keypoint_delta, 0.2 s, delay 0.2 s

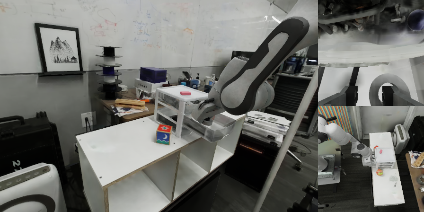R 219 286 599, -23 93 30, 80 0 60, 29. Camera 668, 3 37 93, 100 -7 0

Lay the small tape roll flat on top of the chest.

R499499501504500502496500497
